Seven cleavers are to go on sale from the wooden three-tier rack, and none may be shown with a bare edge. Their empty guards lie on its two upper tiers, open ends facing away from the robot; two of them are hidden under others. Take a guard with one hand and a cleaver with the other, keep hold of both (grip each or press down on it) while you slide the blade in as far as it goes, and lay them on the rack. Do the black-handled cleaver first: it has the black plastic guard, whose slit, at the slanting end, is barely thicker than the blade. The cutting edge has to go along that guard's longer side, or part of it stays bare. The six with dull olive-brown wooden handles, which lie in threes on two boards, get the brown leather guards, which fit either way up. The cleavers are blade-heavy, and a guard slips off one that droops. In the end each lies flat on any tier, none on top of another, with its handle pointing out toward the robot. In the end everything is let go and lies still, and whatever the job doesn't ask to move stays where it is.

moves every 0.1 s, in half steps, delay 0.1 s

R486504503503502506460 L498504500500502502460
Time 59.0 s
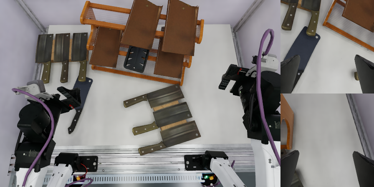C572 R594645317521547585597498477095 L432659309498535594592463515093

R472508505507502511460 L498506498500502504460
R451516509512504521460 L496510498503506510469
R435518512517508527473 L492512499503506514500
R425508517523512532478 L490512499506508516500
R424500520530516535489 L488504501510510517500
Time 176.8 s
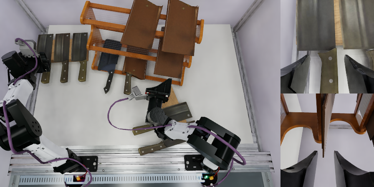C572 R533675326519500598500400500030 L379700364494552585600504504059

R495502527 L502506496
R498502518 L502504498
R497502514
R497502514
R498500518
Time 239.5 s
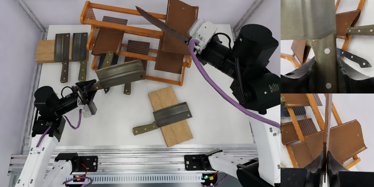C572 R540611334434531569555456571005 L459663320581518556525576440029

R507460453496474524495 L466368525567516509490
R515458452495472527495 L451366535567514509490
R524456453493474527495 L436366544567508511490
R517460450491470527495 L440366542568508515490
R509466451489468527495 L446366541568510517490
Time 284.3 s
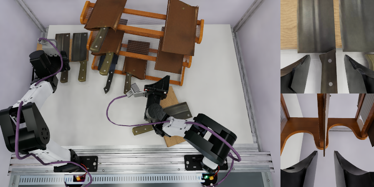C572 R531676329519500598501400500030 L402700366495550587600502505058

L505506491
L503504494
L504502496
L504502496
L504502496
L504502496
L504502496
L504500496
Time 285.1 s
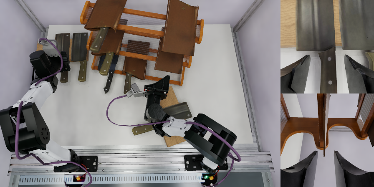C572 R531676329519500598501400500030 L403701366495551586600502504058

L504498498
L502496500
L502496500
L502494502
L502494502
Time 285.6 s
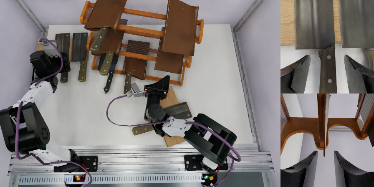C572 R532676330519500598501400500030 L403701365495552585600502504058

R502502524 L502520500496500498500
R507502550 L502546496492500497500
R509502567 L501566494485500495500
R499502574 L501580492483500494500
R488508561500494500500 L501570492485500495500
R481512548498490498500 L501554492489500495500
R479512536498490498494 L499536494494498497495
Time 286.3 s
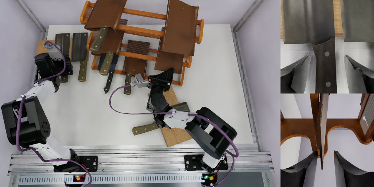C572 R536675339523499597501400499030 L403712364497559580600500504058

R481508528498492498494 L500528496494498497495
R482506522500494500471 L500522496496498498488
R483506516500494500474 L498516498498498498491
R483508514500494500484 L498510498498498498493
R483508512500494500495 L498508498
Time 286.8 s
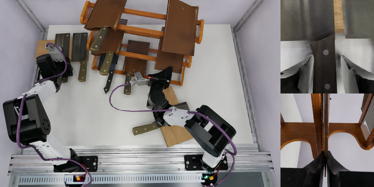C572 R536675342522500598501400500005 L404715363498562579600499504047

R483508512500494500495 L498508498
R483508512500494500495 L498510498
R483508512 L498508498498498498460
R483508512 L498508498498498498460
R485508512 L498508500500500500465
R489506507 L500508500500500500472
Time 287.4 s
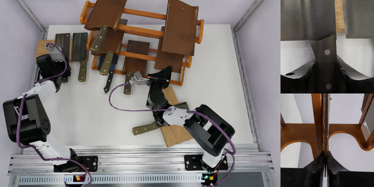C572 R535676343522500598501400500005 L403715363497562579600499504029

R490504505 L500508500500500500472
R492504503 L500508500500500500472
R492494503 L500508500
R492484501502496498496 L500508500
R491470491 L499492506504500502490
R488456483504496498496 L495478513508500501490
R489446469504496498496 L494448519517500504490
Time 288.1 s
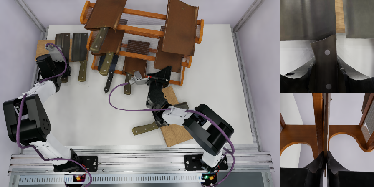C572 R535676343521500598501400500005 L403715363497562579600499504029

R488438457 L492418525525500506490
R489432445506498501496 L491388531533500507490
R499444452 L491388531533500507490
R503456445502502502496 L489360529539500510490
R510472457 L489360533539500510490
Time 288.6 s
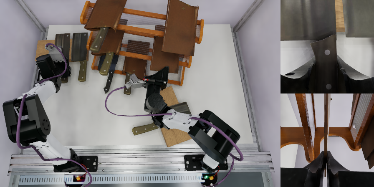C572 R530669338516498599501400498005 L404715363497561579600499505029

R504472443498504498496 L487332533545502512490
R506472455 L488344537543502512490
R512474463500506502496 L489360535541502510490
R513472465500506502496 L489366531539502510490
R507472449498504502496 L490350523541502510490
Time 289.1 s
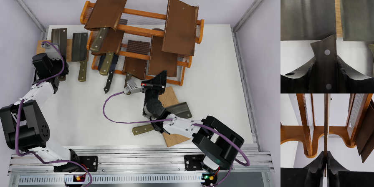C572 R527667333514499599500400500005 L403707363497556582600499505029

R505474451 L490352523539502510490
R506476459 L490354525539500510490
R503476451501502506496 L492338523543502512490
R510482461500504504496 L492358521539502510490
R505480453501502506496 L494356519537502510490
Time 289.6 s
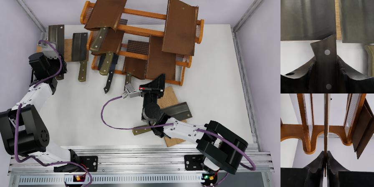C572 R524666327511501599498400501005 L403700363496552585600500504029

R496474440499498508496 L493342511539504512490
R503478449499502508496 L493356511537502512490
R493476432499498508496 L495342507540504514490
R503480451499500508496 L495356511538504514490
R510486459499502506496 L495370511535504513490
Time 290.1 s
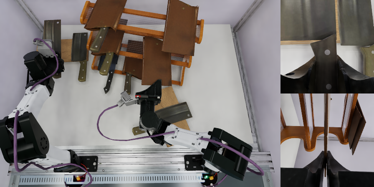C572 R520664320506502600500400502005 L403692362496548588600501504029

R501484450499498508496 L495360507536508517490
R491482433497494512496 L494344501538510522490
R492482436497496510496 L494348503538508522490
R504482455499500508496 L495354509540508520490
R522488482501508506496 L495372515538506516490
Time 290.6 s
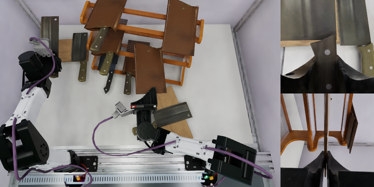C572 R514662311497504600503400504005 L403685360497545589600503502029

R513482473499504510496 L495366511538508520490
R498472454497496514496 L495346507543512526490
R500472458499498514496 L495346507543510526490
R503470466501500514496 L495350509540508522490
R501458472500500518496 L497342506545510526490
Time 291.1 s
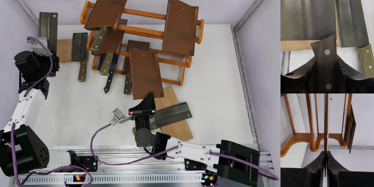C572 R511661305491505599506400506005 L402678359498540592600508498029

R508462479500502516496 L497356508540510522490
R495446466500496520496 L497340506545514528490
R501450472502498520496 L497344506543510526490
R504458480502500516496 L497352508540508522490
R502448480500498520496 L499340508545512526490
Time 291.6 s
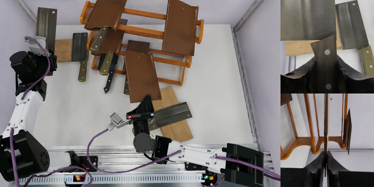C572 R509658302487506599511401507005 L402674358500537593599512495029

R507454485500500516496 L499348510543510524490
R507454485502500516496 L497352510542508522490
R511462489501500514496 L497354510540506520490
R511474491501502510496 L497356512540506518490
R500454484502496516496 L497338510545510526490
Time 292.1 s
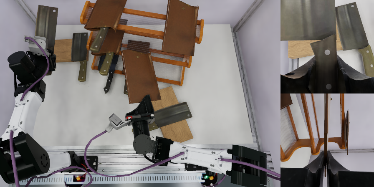C572 R508655301485506599514401508005 L403673358503536593599515492029

R502452484502496516496 L495338511545508526490
R502452484502496516496 L495338511545508524490
R507460487501498514496 L497340510544506522490
R511470491501502512496 L497344512544504520490
R509474491501502510496 L497348512544504518490
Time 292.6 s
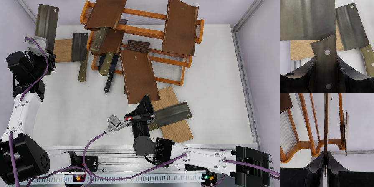C572 R507653300483506598517402509005 L403671358504535594598518489029

R509472491501502510496 L497348512542504518490
R509472493503502510496 L497348512542504518490
R509470491503502510496 L497348512542504518490
R509470491503502510496 L495348513542502518490
R509470491503502510496 L495348513542502518490
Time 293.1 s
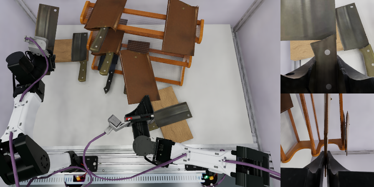C572 R507653300483506598517402509005 L403671358504534594598518489029

R509470491503502510496 L495356513542502516490
R505448489502496518496 L497354508542508522490
R499424486499490526496 L499350508543514528490
R501428488498490524496 L497356508541512526490
R503422490497488528496 L499340508545514530490
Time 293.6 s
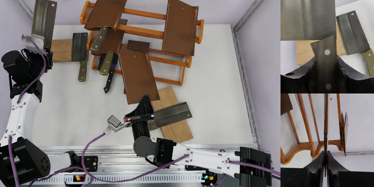C572 R506649299480506598521403510005 L402664358506529596597523487029

R505456493498492516496 L503354506543512526490
R504454496495488515496 L502348504545514530490
R506446499494484519496 L504344502547516534490
R508450499494488517496 L502350502545514530490
R515436505492486525496 L504340502547516534490
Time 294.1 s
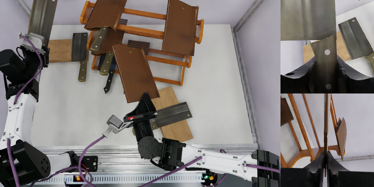C572 R506639298472505596530406514005 L402658359511523597593531482029

R515458505496492517496 L504352502545512528490
R515458513492490517496 L506346501547516532490
R518452516490488519496 L508344499548518536490
R515458513492490517496 L506354497545514532490
R522448516490488523496 L510348497548516536490
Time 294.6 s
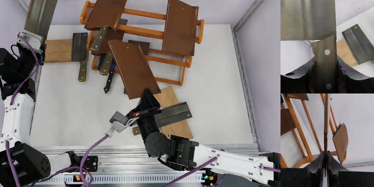C572 R507632300465507594538410521005 L402650360517517597588541477029

R524450516488484525496 L514348495548518538490
R524448524484482526496 L515344492550522539490
R524458518488486521496 L513354493546518534490
R522458516486484523496 L515356490548518536490
R522464516484482522496 L519366490546518538490
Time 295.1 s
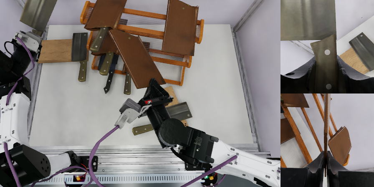C572 R511623305458509590548417530005 L403641360526508596580554474029

R524460522482478524496 L523368488546522540490
R535452525481480528496 L525368488546522542490
R536450519481478530496 L527370487548524543490
R533450513479476530496 L529380489546524544490
R531456511479474530496 L531390489544524542490
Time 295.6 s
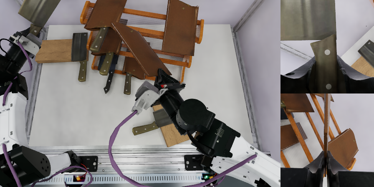C572 R518618312449513585554428543005 L407632360538501593567569473029

R531460509479472530496 L531400491542524540490
R531462507479472530496 L531410493542522540490
R530460501479470530496 L530422495540522538490
R528454497481470530496 L528432497538522536490
R528454495481468530496 L528436497536522537490
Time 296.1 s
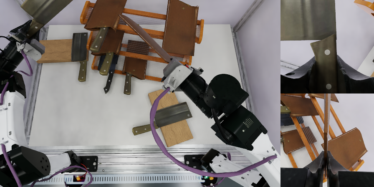C572 R527613318439517578559444558005 L413623359553494585548585476029

R528458495481468528496 L530436497536520535490
R526466497479466528496 L530438495536520535490
R524472500476466526496 L532442495535520533490
R522478498476464524496 L534446495533520531490
R524478496476462524496 L536452496531520529490
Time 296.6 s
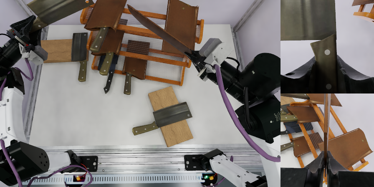C572 R538606322428514568560463571005 L418618359566493575529594483029

R525476491478462524496 L538456496531520527490
R527474489480462524496 L540460496531520527490
R527476485480460522496 L542464498529520525490
R527478485482460520496 L546466498526520524490
R523482484482462518496 L548466497524520520490
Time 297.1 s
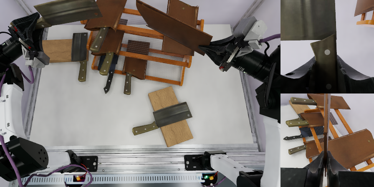C572 R547602325417511555553481583005 L423615358576493565513599495029

R518486482482462518496 L548466495522518516490
R508490477483464516496 L548468497519516514490
R504492478485468514496 L546470498517514510490
R498496478489476509496 L534474501513510507490
R490498479493482507496 L530478503508506503490
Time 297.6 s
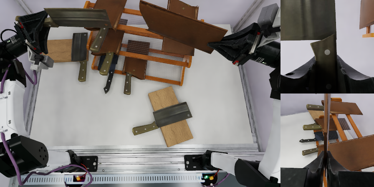C572 R552599325408506540539492592005 L432612356584494554504600505029

R486500483494486503496 L525480506506504501490
R485502487496490502496 L525478506
R487502489498492500496 L527478505504502500490
R487506493498492500496 L519478506
R485506493498492500496 L518478504
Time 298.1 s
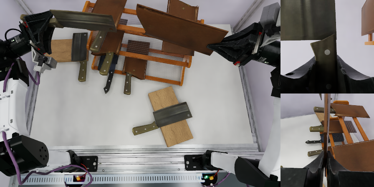C572 R551598323406505535534494594005 L436611355587494549502600508029

R485506491498492500496 L518476504502500498490
R485506493498492500496 L518476504
R487506495498494500496 L517476504
R492506497 L511478505
R494506497 L507478505
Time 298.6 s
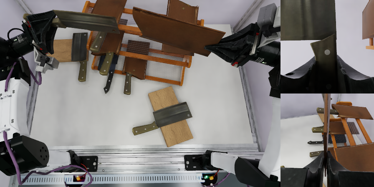C572 R549598322405505532532495595005 L438611355588494548502600509029

R496506498 L507478505
R496506498 L505478506
R496506498 L507478505
R496506498 L505478506
R496506498 L505480506
R496506498 L505478506
R496506498 L507478505
R498506500 L507478505
R500506502 L507478505
R500504502 L505480506
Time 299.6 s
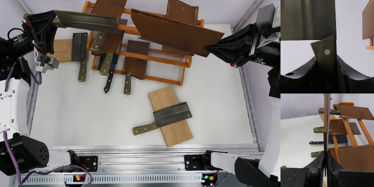C572 R548598321405505531530495595005 L438611355588494547502600509029

R500504502 L507480507
R500504504 L505482508
R500504504 L503488508498494496490
R500504504 L499490508498494496490
R500504502 L499490508498494496490
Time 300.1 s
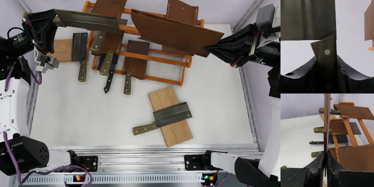C572 R548598321405505531530495595005 L439609355588494547501599510029

R500504502 L499490508498494496490
R500504502 L499492508498494496490
R500504502 L499490508498494496490
R500504502 L499490508498494496490
R500504502 L499492508498494496490
R500504502 L497492508498494496490
R500504502 L497492508498494496490
L497492508498494496490
R498506502500500500496 L511492507498498496490
R494508503502498498496 L521492506
R494508503504498498496 L527492505498502496490
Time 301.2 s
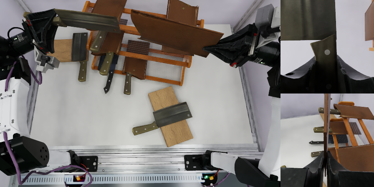C572 R548599322405506530530496595005 L440609355588494546502599510029

R496502500506498497496 L518494504
R498502502 L513494505
R498504502504498500496 L511496505496498496490
R496506502 L513496505496500496490
R494506503504498498496 L516496502
